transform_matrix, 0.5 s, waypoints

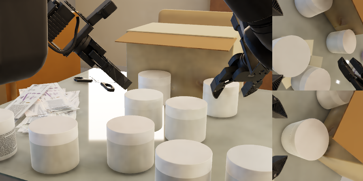R 644 -179 80, 55 42 -72, 60 -80 0, 75. L 496 60 115, 50 -51 -70, -73 -69 -2, 107. Camera -359 -398 397, 85 43 -30, 45 -89 0
right matrix: 0.576 0.603 0.552 0.644 0.434 -0.798 0.418 -0.179 0.693 -0.001 -0.721 0.080; gripper: 0.075
left matrix: 0.472 -0.726 0.501 0.496 -0.515 -0.688 -0.511 0.060 0.715 -0.017 -0.699 0.115; gripper: 0.107

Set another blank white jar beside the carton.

right matrix: 0.576 0.602 0.553 0.641 0.432 -0.798 0.420 -0.180 0.694 -0.003 -0.720 0.089
left matrix: 0.460 -0.759 0.461 0.473 -0.551 -0.651 -0.521 0.056 0.696 -0.014 -0.718 0.101; gripper: 0.108
